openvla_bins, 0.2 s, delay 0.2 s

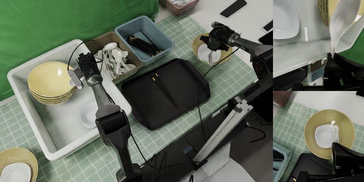R 393 -223 1215, 20 12 97, 86 45 -23, 3. L -207 -91 1073, -14 7 99, -55 -83 -2, 13. Camera 1073, 0 -51 -86

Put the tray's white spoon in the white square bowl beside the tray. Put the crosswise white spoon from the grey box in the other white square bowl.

138 123 147 136 134 141 0 113 142 119 128 125 112 0
